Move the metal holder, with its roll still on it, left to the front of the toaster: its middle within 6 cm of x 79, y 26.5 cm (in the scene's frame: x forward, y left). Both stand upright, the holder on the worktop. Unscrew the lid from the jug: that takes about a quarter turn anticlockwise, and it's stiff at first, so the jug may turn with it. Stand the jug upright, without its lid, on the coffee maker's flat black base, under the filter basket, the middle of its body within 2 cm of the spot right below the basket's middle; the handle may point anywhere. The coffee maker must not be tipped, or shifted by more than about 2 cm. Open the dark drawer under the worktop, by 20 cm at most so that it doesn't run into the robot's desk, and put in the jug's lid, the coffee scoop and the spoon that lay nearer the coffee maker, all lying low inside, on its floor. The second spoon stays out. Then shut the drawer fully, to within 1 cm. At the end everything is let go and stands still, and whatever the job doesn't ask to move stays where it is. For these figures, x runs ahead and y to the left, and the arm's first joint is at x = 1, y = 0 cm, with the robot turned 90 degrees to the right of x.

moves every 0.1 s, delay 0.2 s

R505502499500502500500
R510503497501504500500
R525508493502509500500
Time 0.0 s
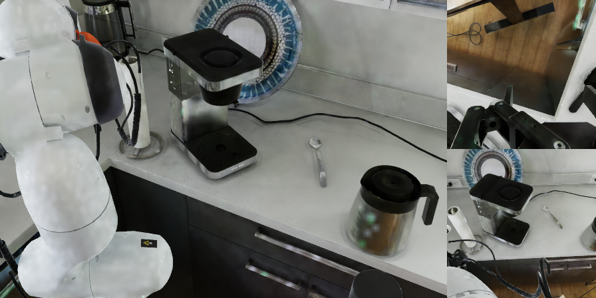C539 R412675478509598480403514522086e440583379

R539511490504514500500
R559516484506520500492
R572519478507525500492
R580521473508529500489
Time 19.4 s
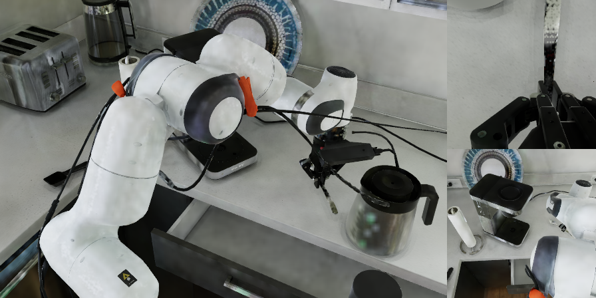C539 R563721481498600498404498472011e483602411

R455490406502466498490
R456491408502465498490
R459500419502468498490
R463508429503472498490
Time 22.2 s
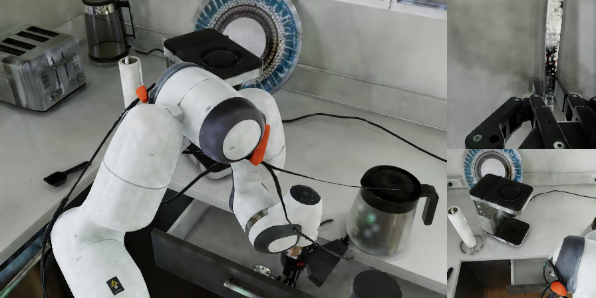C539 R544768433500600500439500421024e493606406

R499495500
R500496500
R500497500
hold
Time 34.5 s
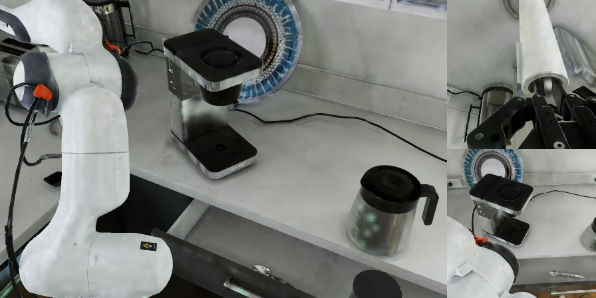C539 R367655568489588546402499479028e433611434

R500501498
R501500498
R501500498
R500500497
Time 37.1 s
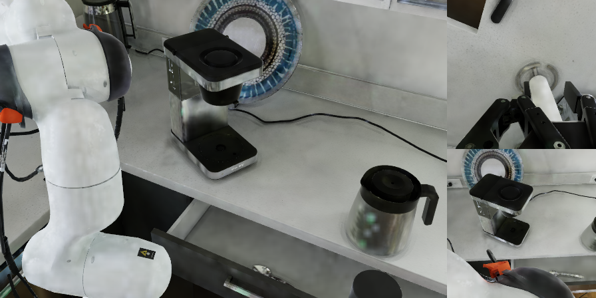C539 R376677522498597525401495509048e438589404

R510567457490528503500
R509569458490528503500
R507565463491526503500
R506561466491525503500
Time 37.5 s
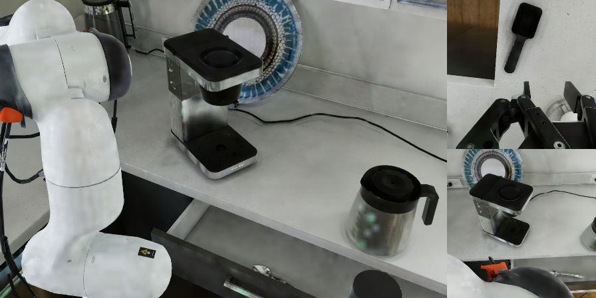C539 R380697509502599511407498536048e438589405

R504546475494519503500
R503533483496515503500
R501518492500510502500
R500508497501507501500
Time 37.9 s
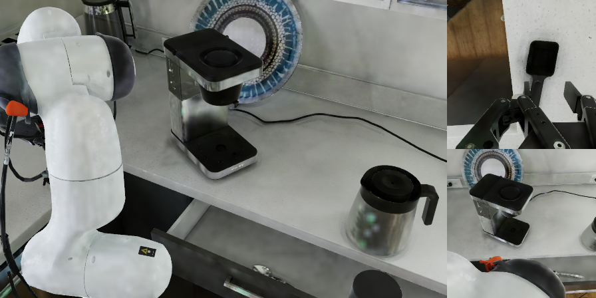C539 R382714498501600499417501555048e438591410

R500503499503504501500
R500501500503503500500
R500501500503503500500
R500501500503503500500
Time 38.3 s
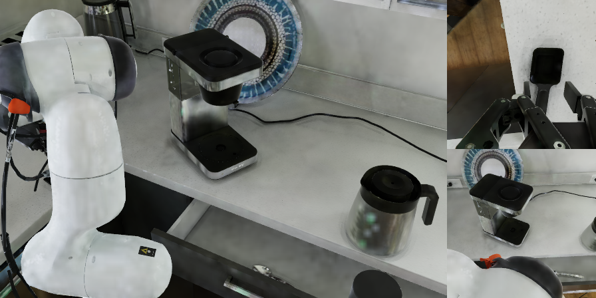C539 R382717497500600497419502559048e438592411

R501501499502502500500
R503501499
R503499499
R503498500
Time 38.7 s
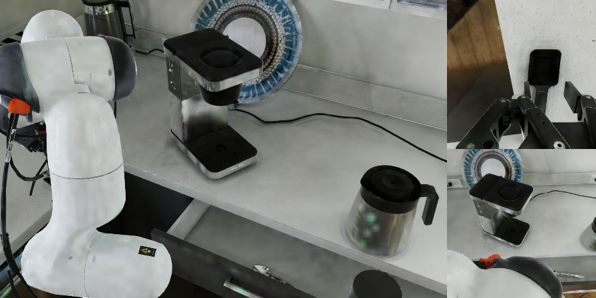C539 R382718497499600498421500561048e438592411

R503497500
R502497500
R502498500
hold
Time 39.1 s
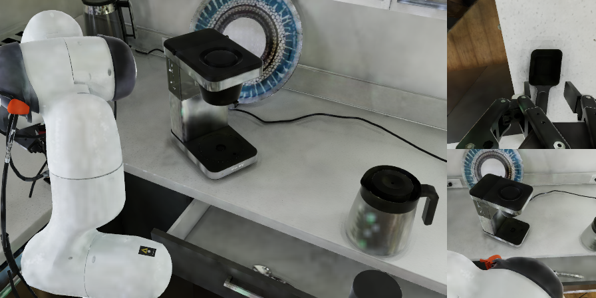C539 R382718497499600499421500561048e438592411

hold
hold
hold
R502504503
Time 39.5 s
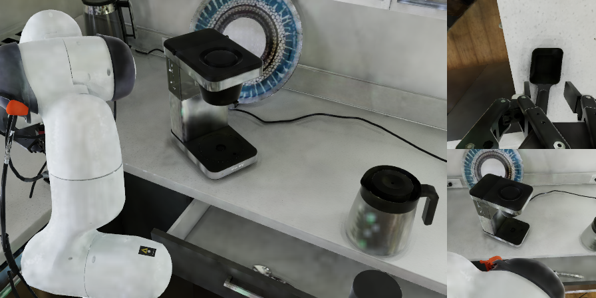C539 R383717497500600500421500561048e438591410

R503506505
R506513509
R507520514
R506526515500499501500
R504530516
R500529513
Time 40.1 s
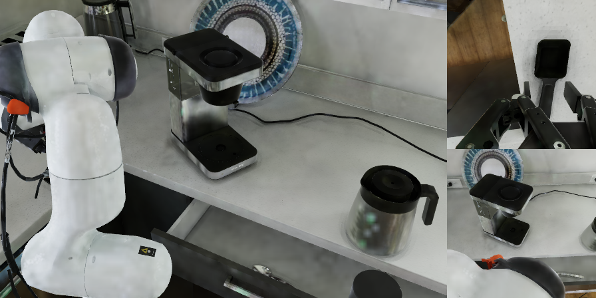C539 R386719499502600501421501561048e438592411

R496526511
R493518509
R492513507
R492509507
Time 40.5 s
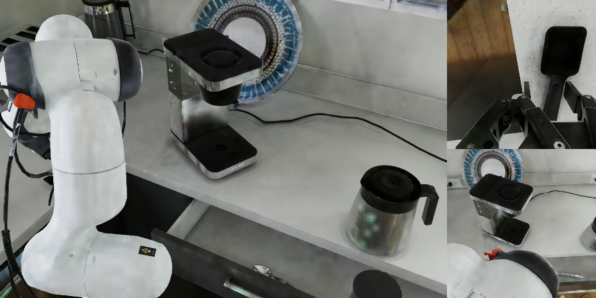C539 R389726501502600501420501560048e439594415

R493506508
R493505508499500502460
R493506508499500502460
R493506508499500502460
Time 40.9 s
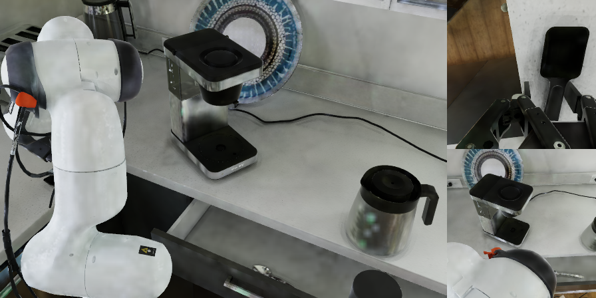C539 R388727501502600501420501560044e439595417

R493506508499500502464
R494506507499500502474
R495505504499500501480
R497505501499499501480
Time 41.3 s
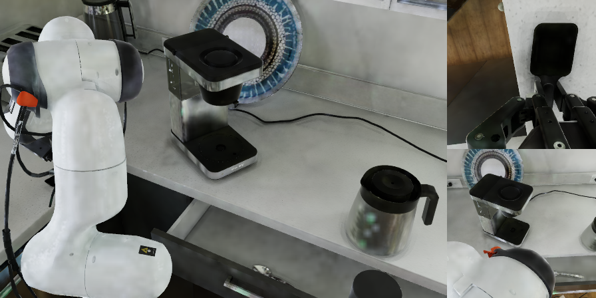C539 R388727502501600501420500560020e440596418

R499505499499499500480
R500505497
R500505496
R501505496
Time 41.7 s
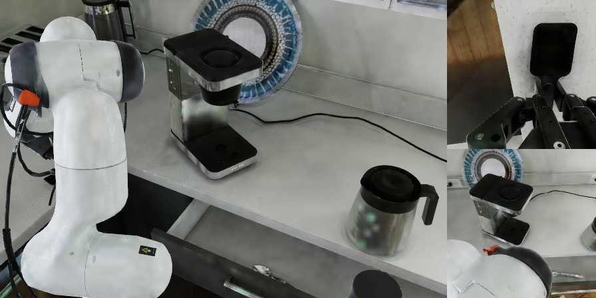C539 R386727504500600501421499561019e440596418

R501505496
R501505496
R501505496
R501505496
R501505496
R501499496
R501492496
R508481493499502500490
R516470490499504500490
R535465482499510500490
R553463475499515499490
R572470465500520498490
R583478457500523498490
R588484452501525498490
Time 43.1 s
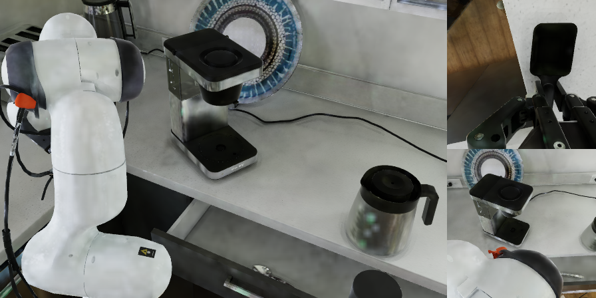C539 R393723502498600499428499569019e441593413

R588487451502526498490
R587488452502526498490
R586489453503526498490
R585489454503527498490
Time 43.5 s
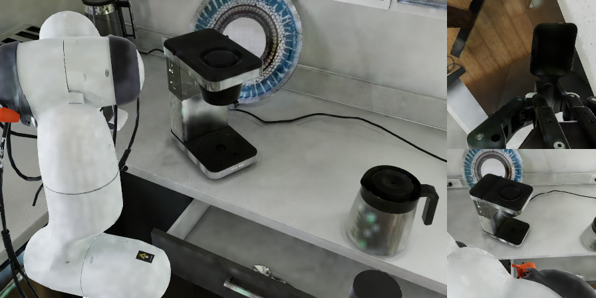C539 R417721493499600497447502585019e442587401

R584490455503527499490
R582490455503527499490
R581491456503528499490
R579491456503528499490
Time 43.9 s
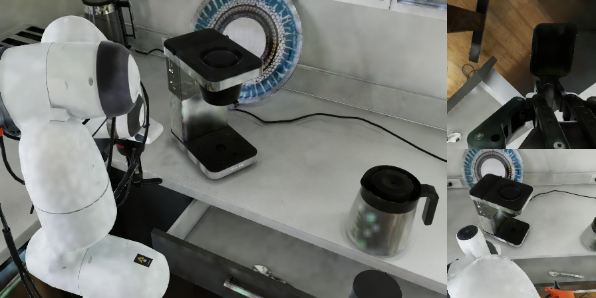C539 R442720483499600497471502596019e443584390

R578492457503528499490
R577493457503528499490
R576493458503529499490
R569501462502526498490
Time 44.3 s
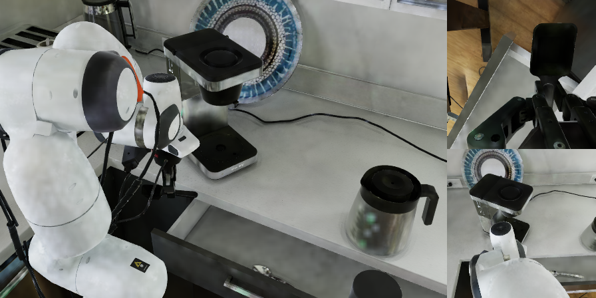C539 R470720471499600498500502600019e444583383

R561508465502524498490
R543527473501518498490
R529544480501513498490
R515562488500508499490
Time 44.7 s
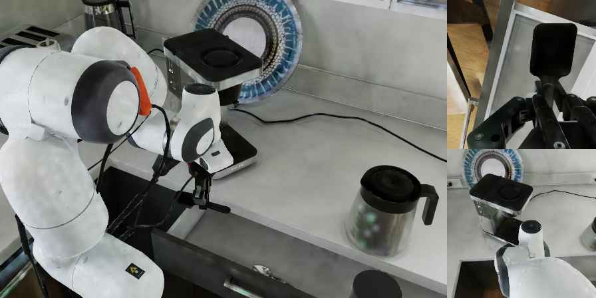C539 R488721463499600499522501598019e447583382

R506574492500504500490
R503578495
R502578496
R503569498
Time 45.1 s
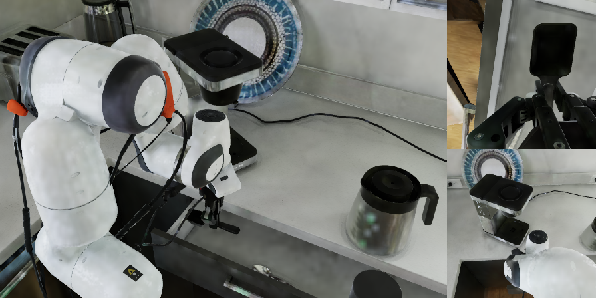C539 R493737460500600500528500596019e456586393

R504561501
R504547504
R503536506
R502523504
